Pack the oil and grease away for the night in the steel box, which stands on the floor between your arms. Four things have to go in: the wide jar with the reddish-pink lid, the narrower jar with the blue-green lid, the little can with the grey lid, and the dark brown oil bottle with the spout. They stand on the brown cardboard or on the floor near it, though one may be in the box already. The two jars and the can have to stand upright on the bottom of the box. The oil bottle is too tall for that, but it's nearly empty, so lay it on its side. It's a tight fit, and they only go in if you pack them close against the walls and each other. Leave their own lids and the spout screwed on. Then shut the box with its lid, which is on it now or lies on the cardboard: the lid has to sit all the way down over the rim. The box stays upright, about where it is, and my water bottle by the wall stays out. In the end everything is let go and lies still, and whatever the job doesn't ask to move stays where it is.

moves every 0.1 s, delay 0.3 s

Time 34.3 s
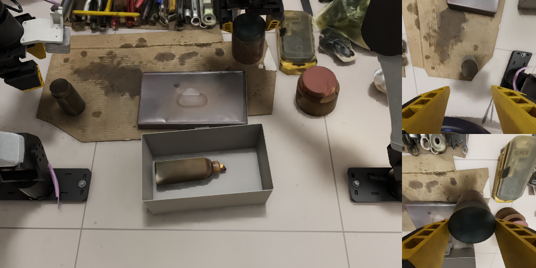C562 R518643384500600506600500501068 L414641361515599500515498401069

R494469470505501508490
R496470468505502507490
R497471461504501507490
R497474470504501506490
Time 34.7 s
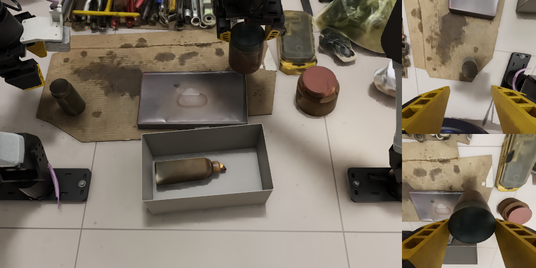C562 R516639373497600506600503502068 L415641361517599501515499401069

R498474469504501507490
R499474468504502506490
R499473461504502506490
R499475470504501506490
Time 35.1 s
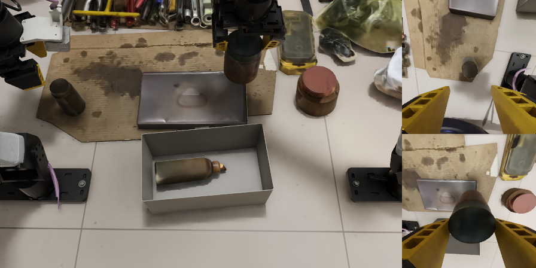C562 R513634363493599508600506503068 L415641361517599501515499401069

R501477469504502505490
R502481468504502504490
R501481461504502504490
R502483469503501504490
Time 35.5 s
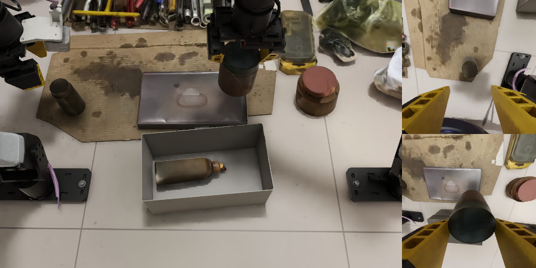C562 R511629352490599508599510505068 L415641361517599501515499401069

R503485470503503503490
R503489469503503502490
R502491462503503501490
R502490470503502502490
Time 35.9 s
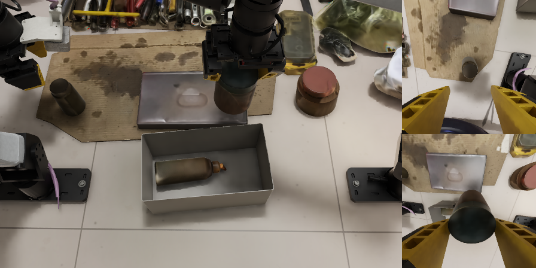C562 R509627341489599508599511507068 L415641361517599501515499401069

R503493472502503502490
R504495474502504500490
R504498473502503500490
R504497477
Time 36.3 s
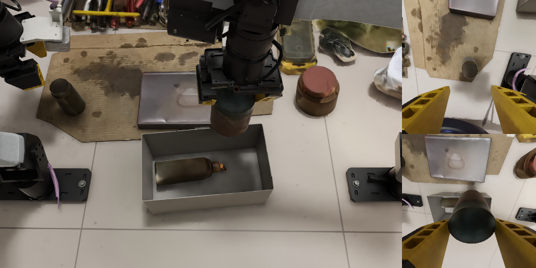C562 R507627330490599508599509509068 L415641361517599501515499401069

R503500482502502499490
R503501487502503499490
R503502487502502498490
R502503489502502499490
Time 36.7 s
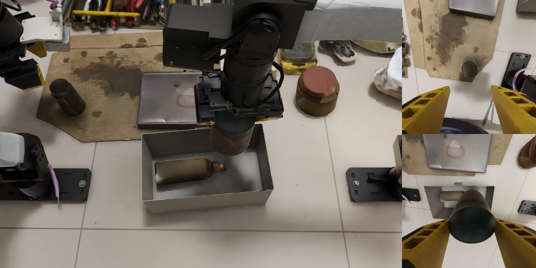C562 R506627321491599507599508508068 L415641361517599501515499401069

R502502492502502499490
R503500496502502500490
R503500496
R503501495502501499490
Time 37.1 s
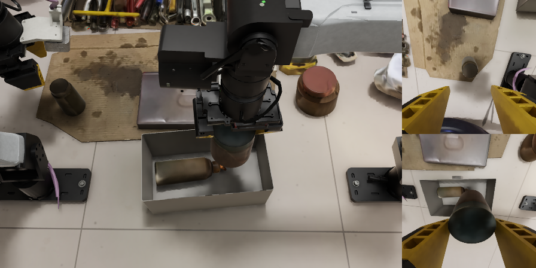C562 R506629316494600507600506508068 L415641361517599501515499401069

R502501493
R502502493
R503500496
R503497500
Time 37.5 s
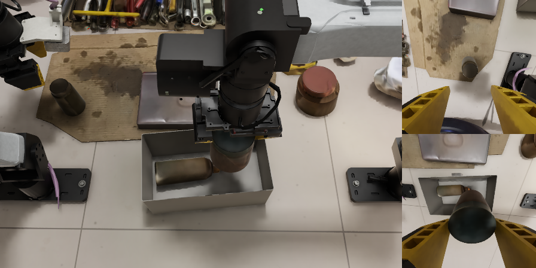C562 R506629314494600507600505507068 L415641361517599501515499401069

R504497502
R504497502
R504497502
R504497502
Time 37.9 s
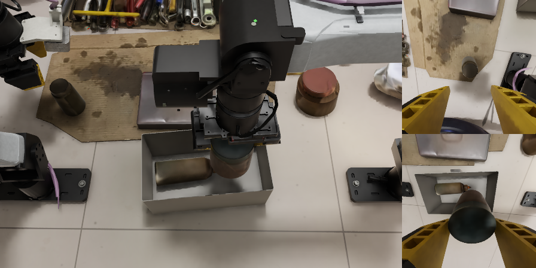C562 R505631312496600507600504507068 L415641361517599501515499401069

R503497502
R503497502
R502496501
R502495501
R501495500
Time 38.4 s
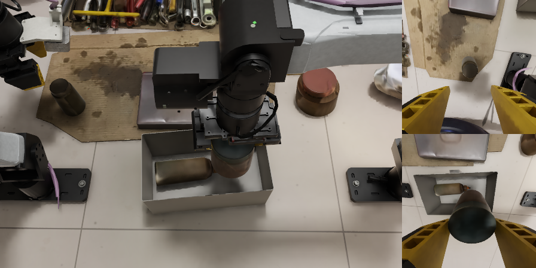C562 R506631312496600507600503506068 L415641361517599501515499401069

R501496500
R500498500
hold
hold
